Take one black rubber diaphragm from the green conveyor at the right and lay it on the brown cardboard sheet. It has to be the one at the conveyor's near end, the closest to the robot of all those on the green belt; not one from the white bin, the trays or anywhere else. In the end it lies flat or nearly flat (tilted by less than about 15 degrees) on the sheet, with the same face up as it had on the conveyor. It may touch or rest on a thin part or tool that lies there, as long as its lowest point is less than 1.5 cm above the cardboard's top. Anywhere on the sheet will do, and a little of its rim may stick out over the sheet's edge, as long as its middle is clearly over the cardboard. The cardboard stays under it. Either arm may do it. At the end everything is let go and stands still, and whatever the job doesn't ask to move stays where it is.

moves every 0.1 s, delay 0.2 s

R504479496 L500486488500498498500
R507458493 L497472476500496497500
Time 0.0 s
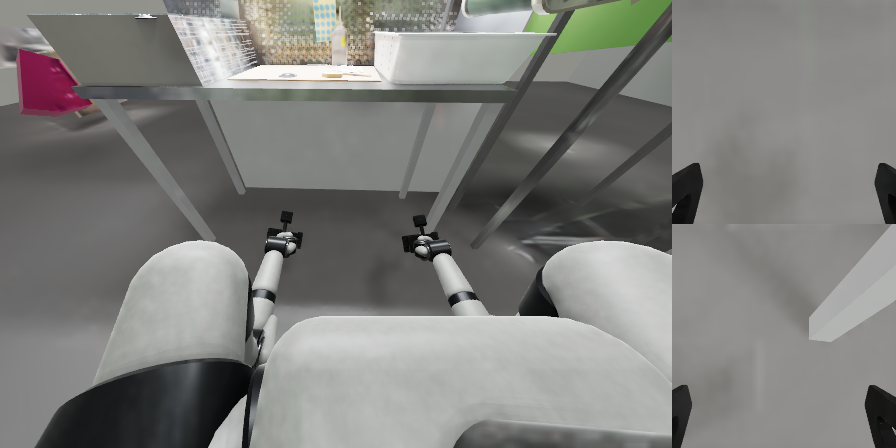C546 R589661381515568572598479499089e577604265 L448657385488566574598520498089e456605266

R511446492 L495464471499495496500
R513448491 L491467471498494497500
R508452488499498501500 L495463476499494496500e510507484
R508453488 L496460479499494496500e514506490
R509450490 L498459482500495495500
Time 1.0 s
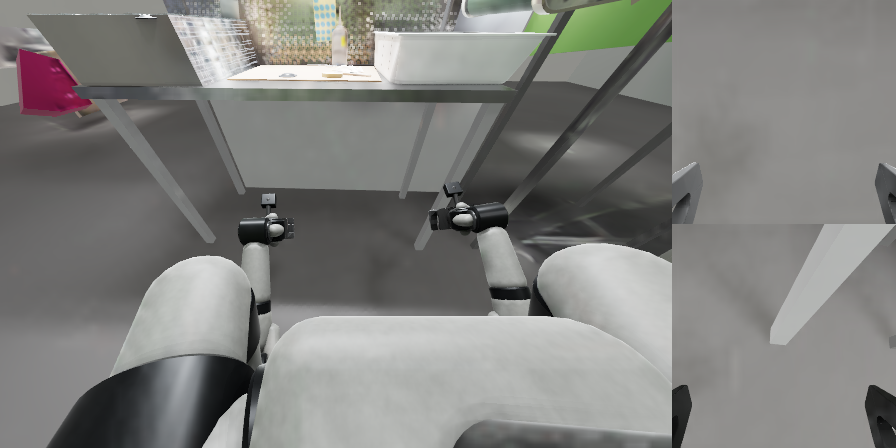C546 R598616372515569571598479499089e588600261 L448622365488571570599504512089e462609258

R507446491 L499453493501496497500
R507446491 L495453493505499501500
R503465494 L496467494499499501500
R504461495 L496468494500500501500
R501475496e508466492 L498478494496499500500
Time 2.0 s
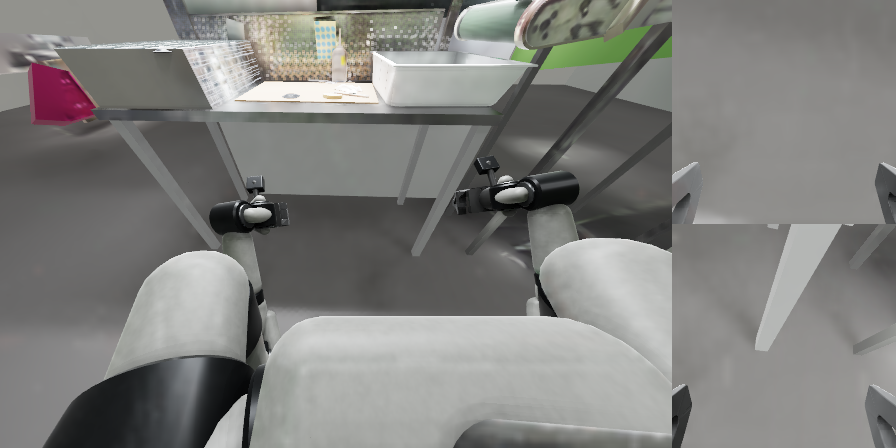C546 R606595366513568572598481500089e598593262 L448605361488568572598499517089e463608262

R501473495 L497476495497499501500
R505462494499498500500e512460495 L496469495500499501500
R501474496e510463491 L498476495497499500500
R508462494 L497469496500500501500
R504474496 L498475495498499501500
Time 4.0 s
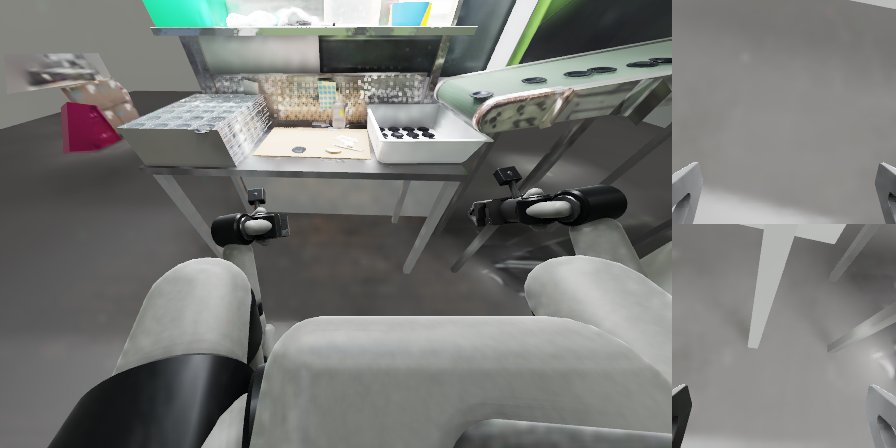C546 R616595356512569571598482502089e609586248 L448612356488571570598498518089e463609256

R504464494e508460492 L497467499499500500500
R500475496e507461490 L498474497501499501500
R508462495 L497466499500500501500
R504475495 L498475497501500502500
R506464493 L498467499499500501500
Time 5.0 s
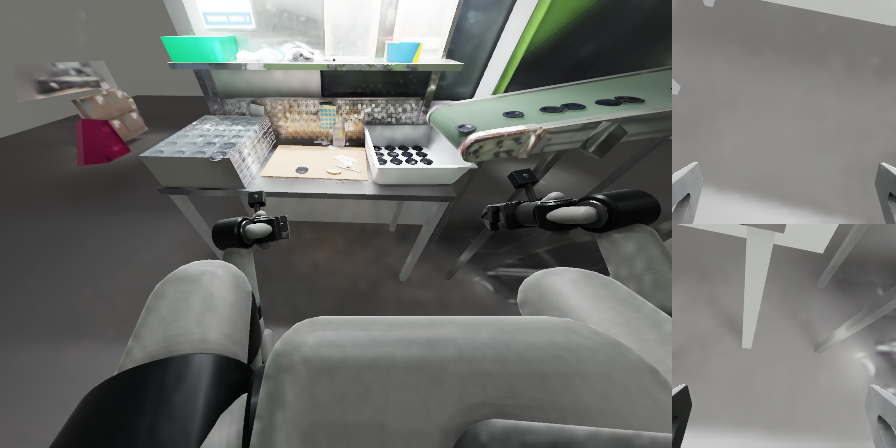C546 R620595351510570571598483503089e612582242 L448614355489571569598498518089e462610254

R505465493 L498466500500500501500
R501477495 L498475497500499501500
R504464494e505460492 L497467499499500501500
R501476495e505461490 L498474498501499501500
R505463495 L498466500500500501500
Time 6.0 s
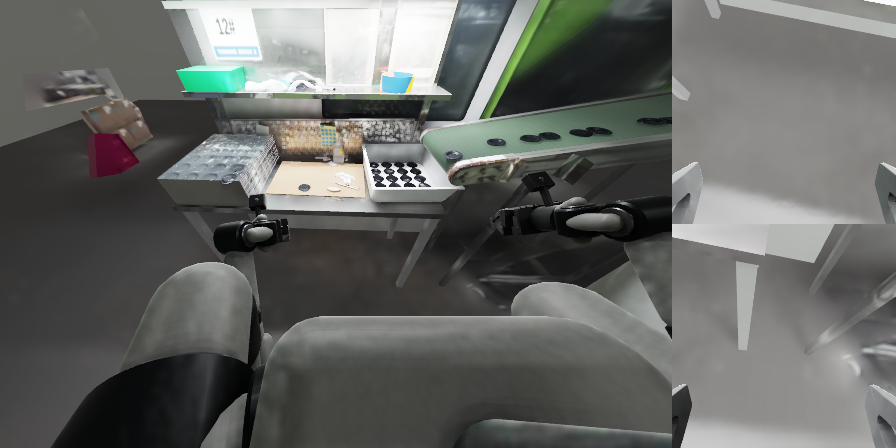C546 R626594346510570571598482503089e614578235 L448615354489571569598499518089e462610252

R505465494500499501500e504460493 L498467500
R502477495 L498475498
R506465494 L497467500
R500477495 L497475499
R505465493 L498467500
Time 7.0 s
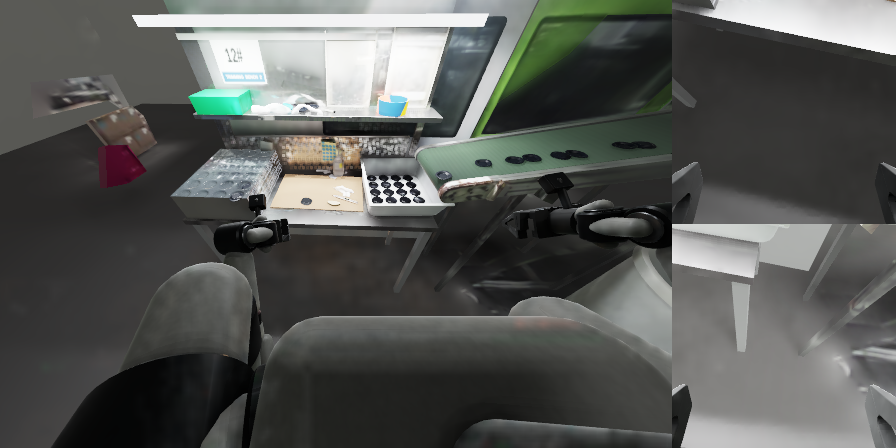C546 R629593342508570571599484505089e615575231 L448616354488571569598498518089e462611252

L498499499
L498499499
hold
hold
hold
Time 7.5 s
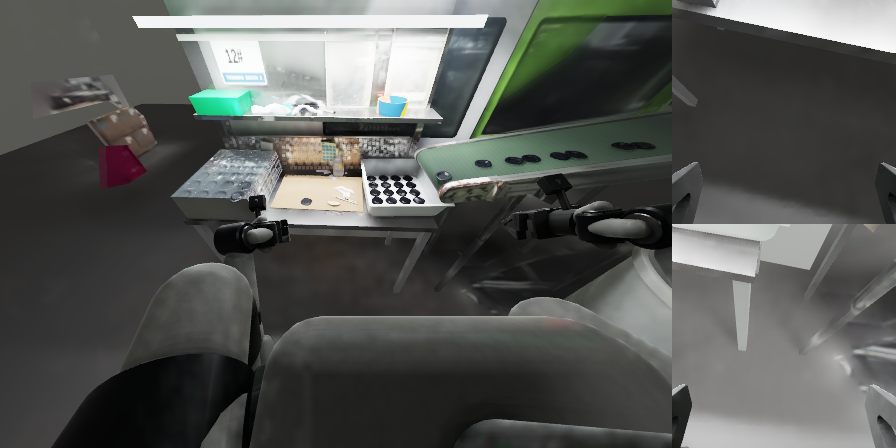C546 R629594342508570571599484505089e615575231 L447616354488571569598499518089e462610252

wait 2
B505502499
B510503498
B514504498
B518505499
B519505498
B519506498
B519506498
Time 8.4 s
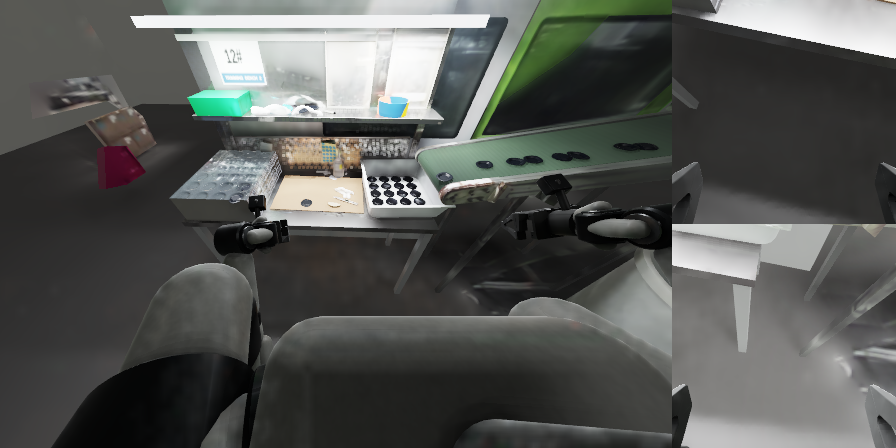C546 R629594342508570571599484505089e615575230 L447616354487571569598499519089e461610252

B518506498
B518506498
B518506498
B519506498
B519506498
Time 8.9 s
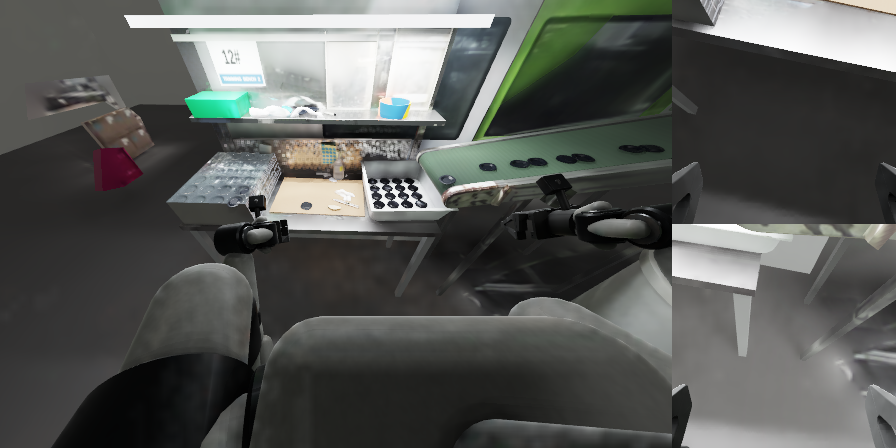C546 R629594342508570571599484505089e615575230 L447616354487571569598499519089e461610252

B519505498
B519505498
B519505498
B519506498
B519506498
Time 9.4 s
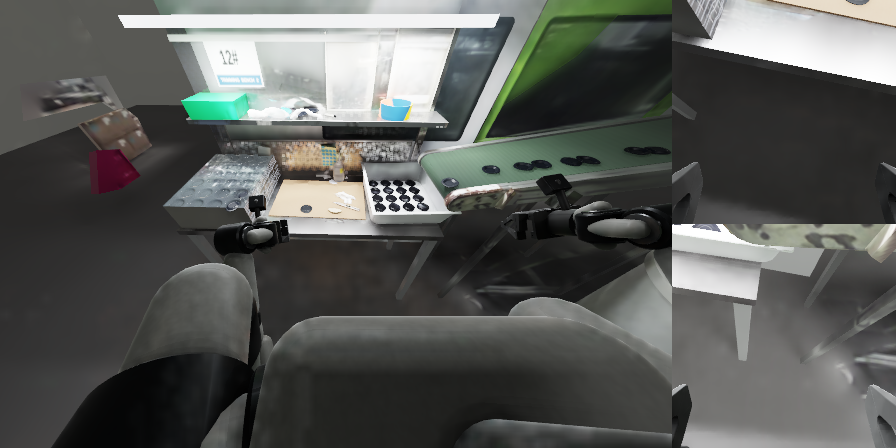C546 R629594342508570571599484505089e615575230 L447616354487571569598499519089e461610252

B518506499
B518506499
B518506498
B519506498
B519506498
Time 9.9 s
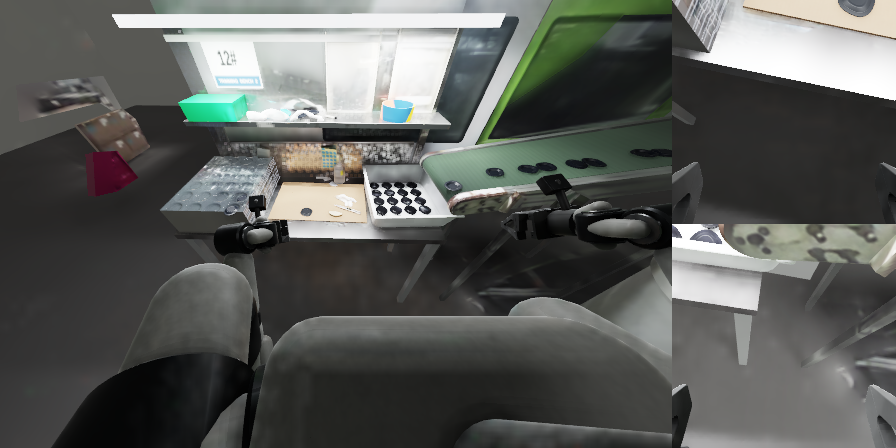C546 R629594342508570571599484505089e615575230 L447616354487571569598499519089e461610252

B519506498
B519506498
B519505498
B519505498
B518505498
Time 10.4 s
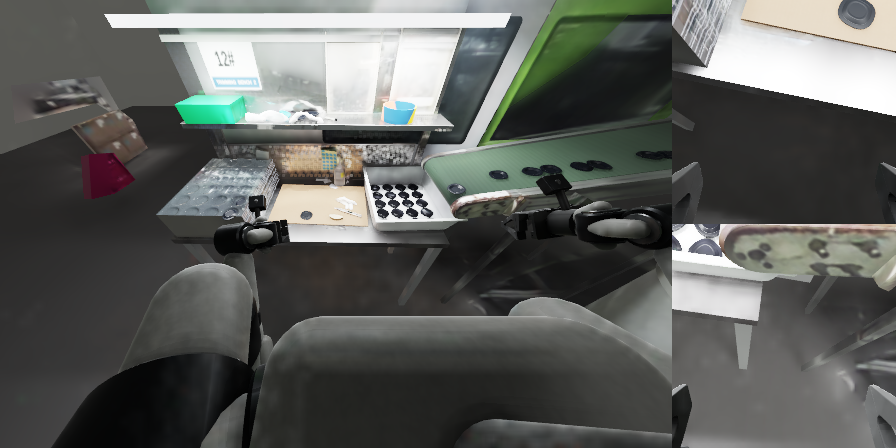C546 R629594342508570571599484505089e615575230 L447616354487571569598499519089e461610252

B518506498
B518506498
B519506498
B519506498
B519506498
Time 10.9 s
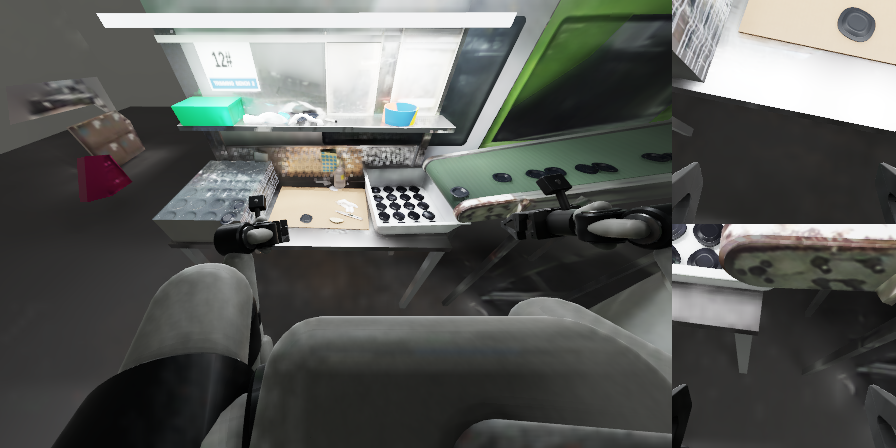C546 R629594342508570571599484505089e615575230 L447616354487571569598499519089e461610252

B519506498
B519506499
B519506499
B518505498
B518505498
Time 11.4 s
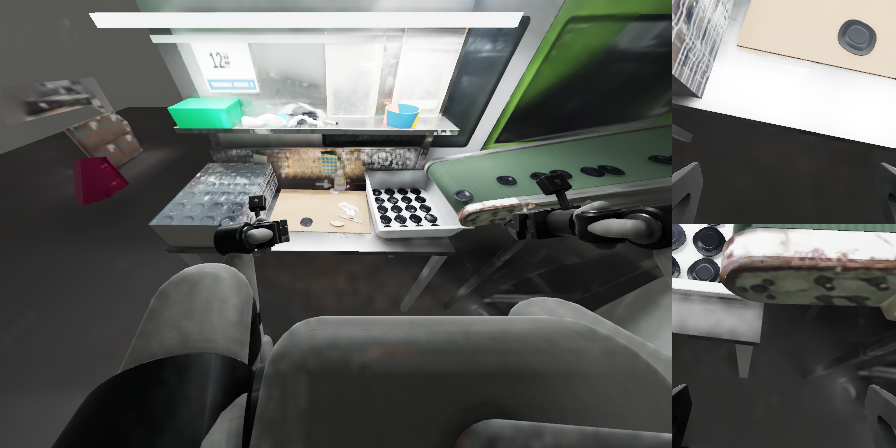C546 R629594342508570571599484505089e615575230 L447616354487571569598499519089e461610252

B518505498
B518506498
B519506498
B519506498
B519506498
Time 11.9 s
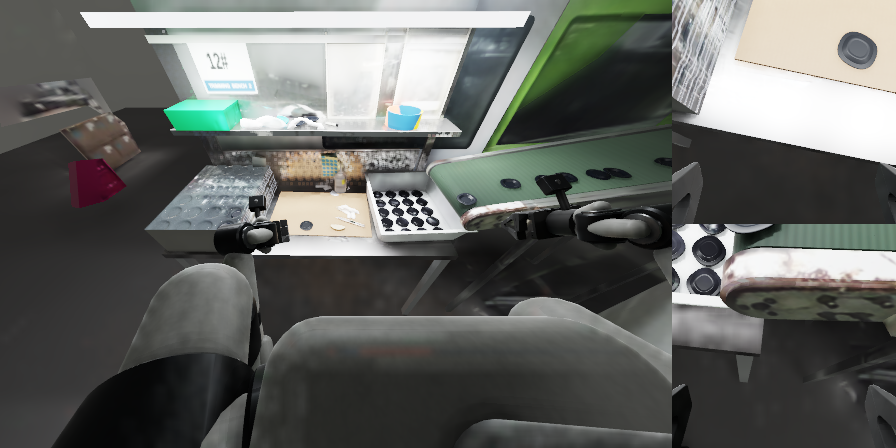C546 R629594342508570571599484505089e615575230 L447616354487571569598499519089e461610252

B519506498
B519506498
B519506498
B519506498
B518506498
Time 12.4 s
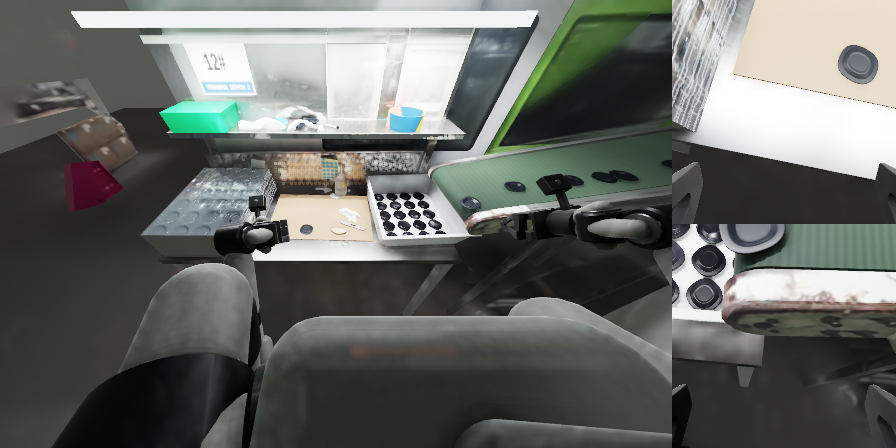C546 R629594342508570571599484505089e615575230 L447616354487571569598499519089e461610252

B518506498
B518505498
B519505499
B519505499
B519506498
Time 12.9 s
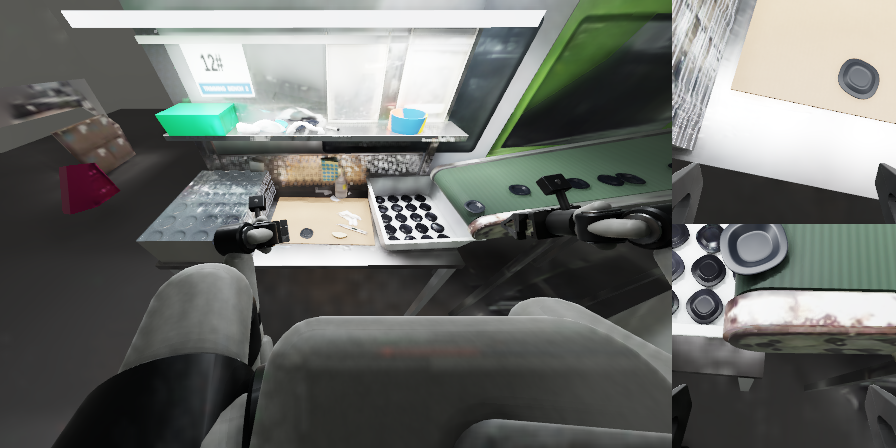C546 R629594342508570571599484505089e615575230 L447616354487571569598499519089e461610252

B519506498
B518506498
B518506498
B518506498
B519506498
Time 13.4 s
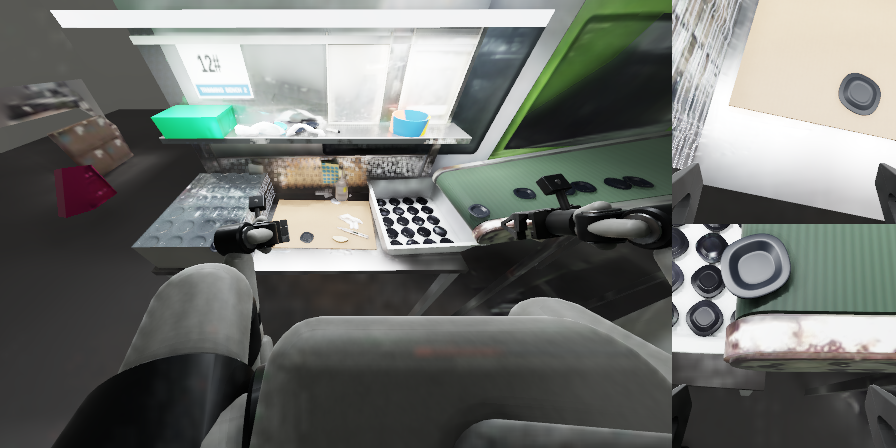C546 R629594342508570571599484505089e615575230 L447616354487571569598499519089e461610252

B519506498
B519506498
B519506498
B519506498
B519505498
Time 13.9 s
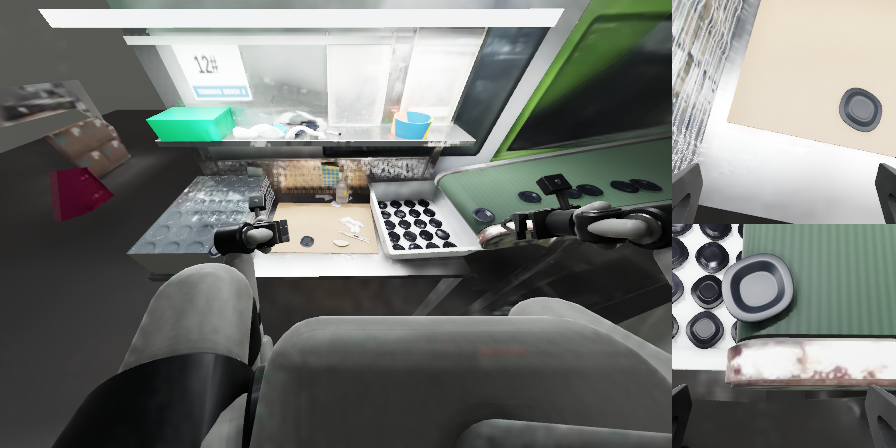C546 R629594342508570571599484505089e615575230 L447616354487571569598499519089e461610252

B518505498
B518505498
B518506498
B518506498
B519506498
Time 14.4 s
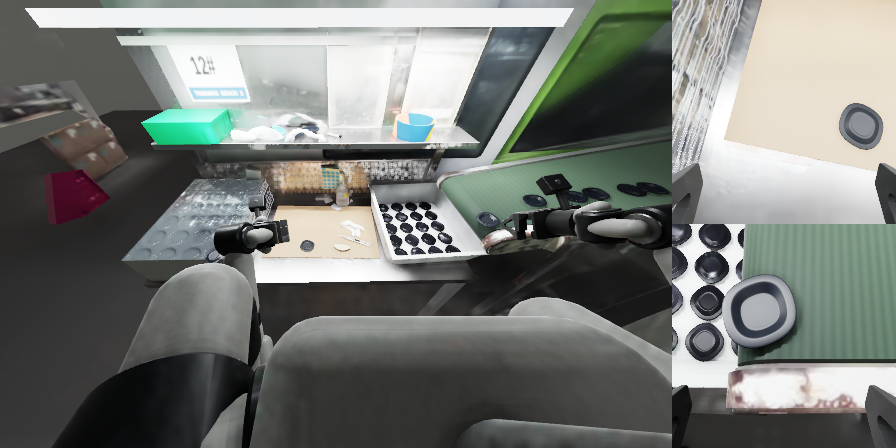C546 R629594342508570571599484505089e615575230 L447616354487571569598499519089e461610252

B519506498
B519506498
B519506498
B514504499
B509503500
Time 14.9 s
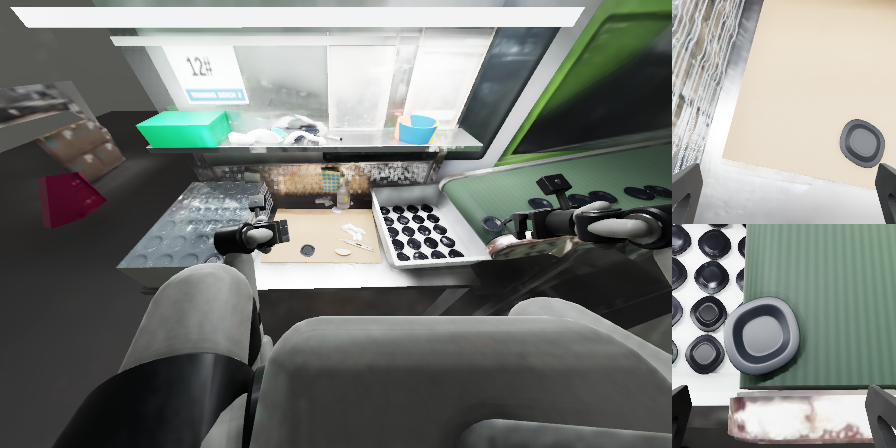C546 R629594342508570571599484505089e615575230 L447616354487571569598499519089e462610251

hold
hold
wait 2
R499501502
R499503504
R499503504
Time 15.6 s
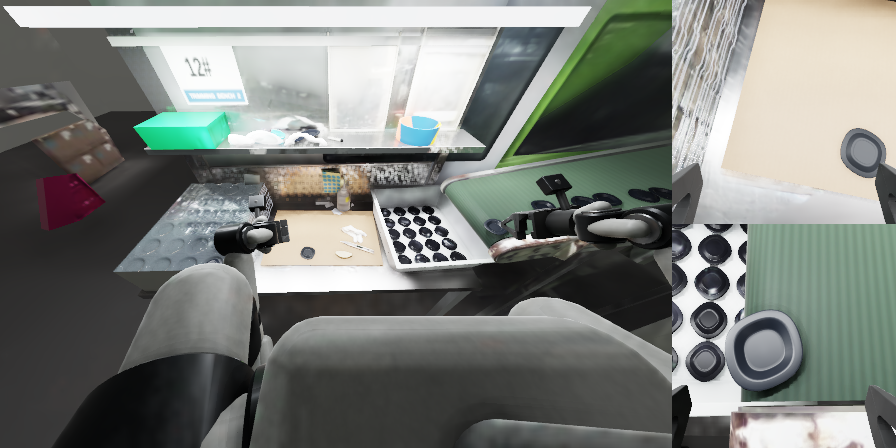C546 R629594342508570571599484505089e615575231 L447616354487571569598499519089e461610252

R500500506
R500502506
R500502505
R501501505
R501501506
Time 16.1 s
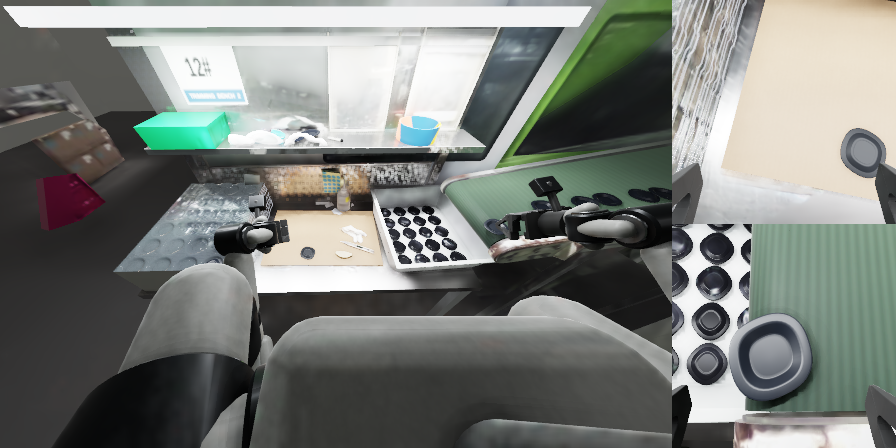C546 R628597344507571570599484506089e615575232 L447616354487571569598499519089e461610252

R501501505
R501501504
R501502505
R500502505
R501501505
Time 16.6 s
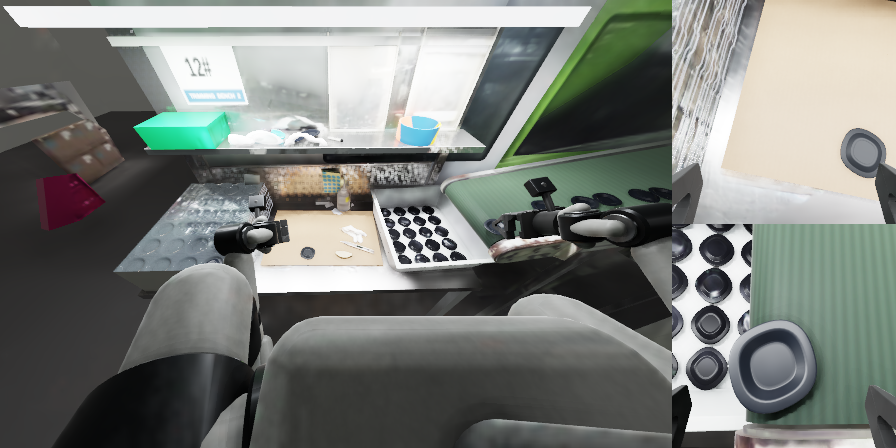C546 R627599346507571571599485506089e616574233 L447616354487571569598499519089e461610252

R501501506
R501501505
R501502505
R501502505
R501502504
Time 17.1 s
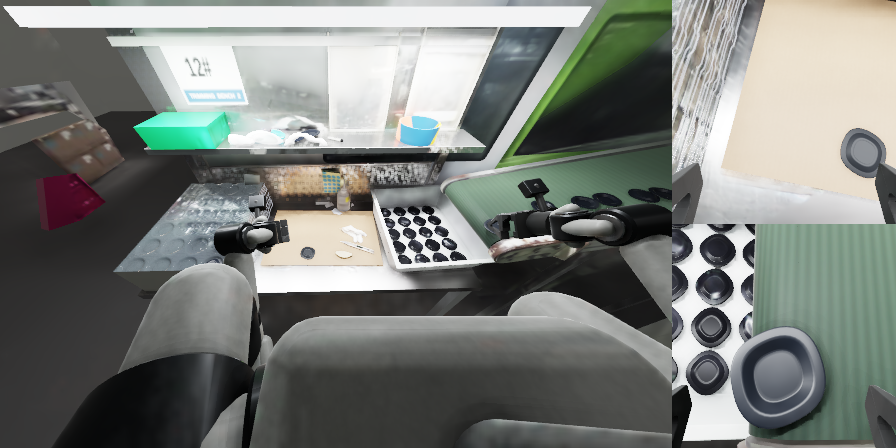C546 R627601348507571571599485506089e616574235 L447616354487571569598499519089e461610252

R501501504e503493502
R501502506e504492503
R501503504500499500500
R501506502
R501504503
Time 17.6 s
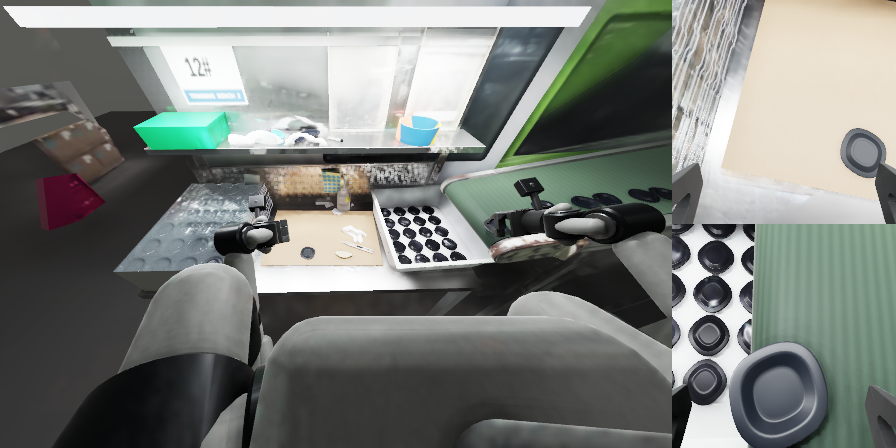C546 R627602351507570571599484506089e618572236 L447616354487571569598499519089e461610252

R500504503
R502504503
R502504503
R501504502
R502504502
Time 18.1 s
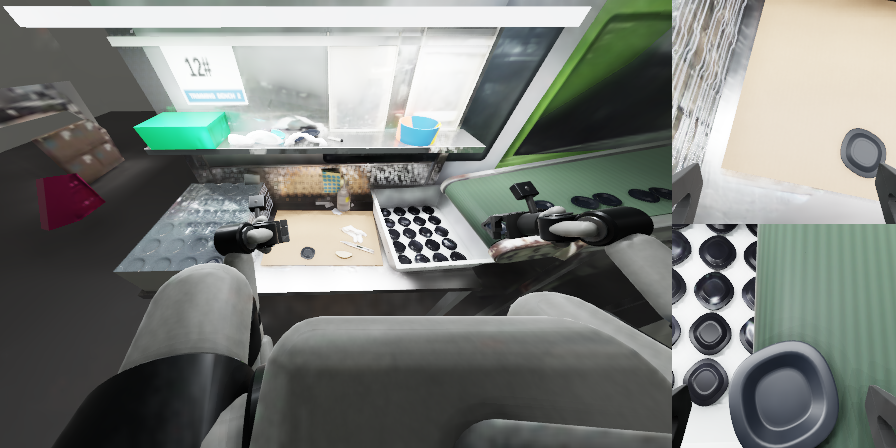C546 R626605352506570571599485506089e618572236 L447616354487571569598499519089e461610252

R503504501
R503504501
R503503501
R503503500
R503502500
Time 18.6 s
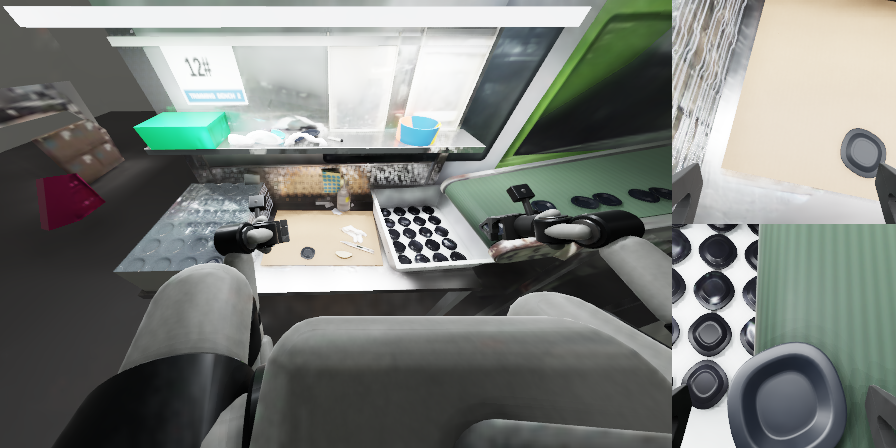C546 R626608353506570571599485506089e618572237 L447616354487571569598499519089e461610252

R503504500
R502505499
R502505499
R502504499
R502506499
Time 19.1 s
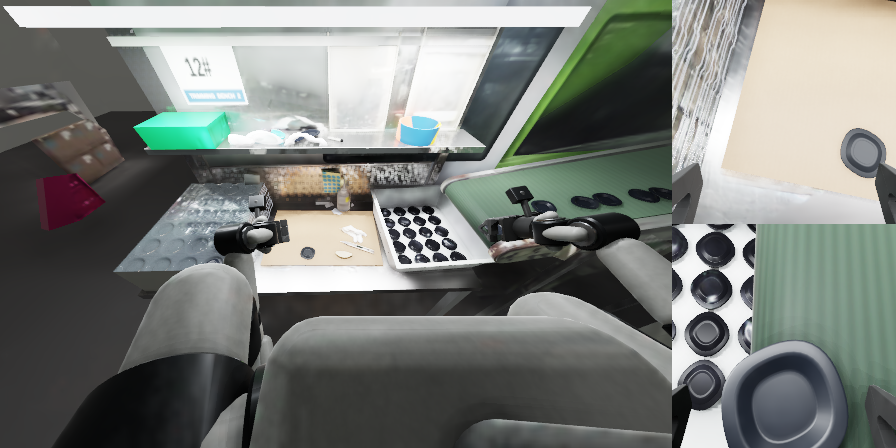C546 R627609353506570572599485506089e618572237 L447616354487571569598499519089e461610252

R502506498
R502505498
R500500500500500500500
hold
hold
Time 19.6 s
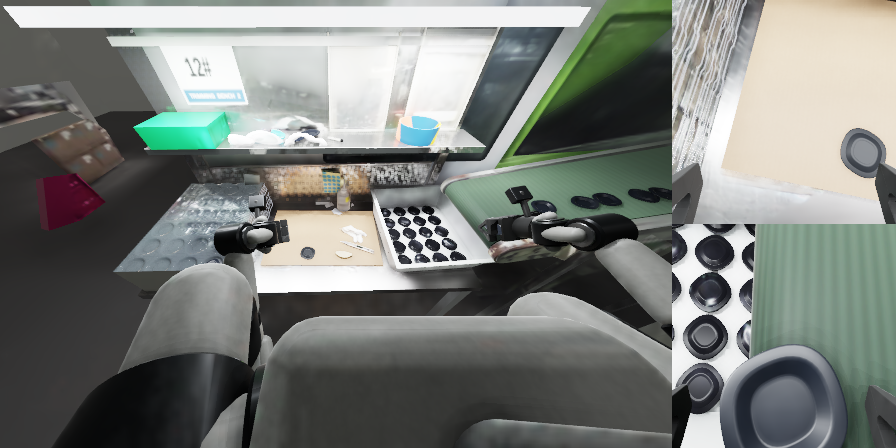C546 R627609353506569572599484506089e618572237 L447616354487571569598499519089e461610252

hold
R500500500500500500495
R500500500500500500495
R500500500500500500491
R500500499500500500491
R500500499500500500491
R500500499499500500491
R500500500499500500491
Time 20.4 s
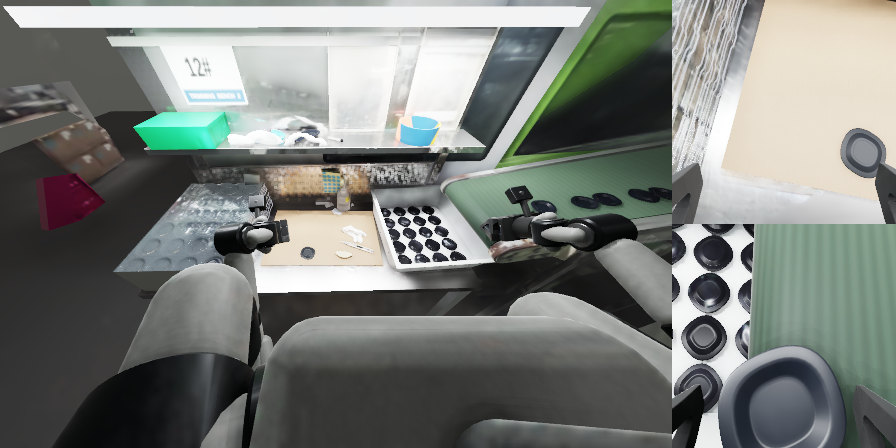C546 R627609354507569572598484506075e618572237 L447616354487571569598499519089e461610252

R500500500500500500491
R500500499500500500491
R500500499500500500491
R500500499500500500491
R500499500500500500495
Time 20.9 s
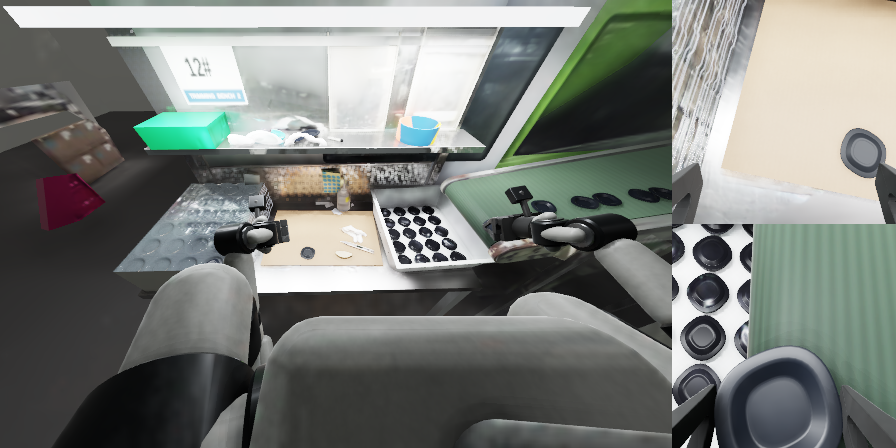C546 R627609354507569572598484506062e618572237 L447616354487571569598499519089e461610252

R500500500500500500495
R496492501500500500495
R491484501500500500506
R480480505
R471478512501499500500
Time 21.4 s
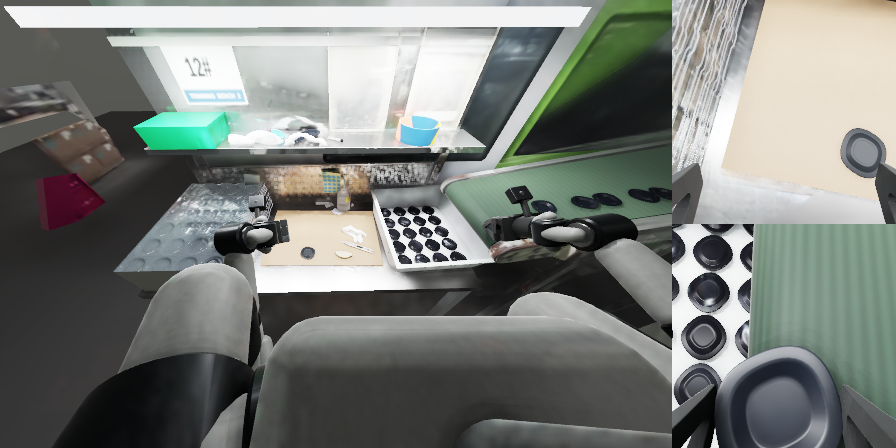C546 R626609353507570572599484506062e618572237 L447616354487571569598499519089e461610252

R479484510
R479490510501499500500e498504513
R473494512501498500500e497507516
R464494514501497501500
R481488512
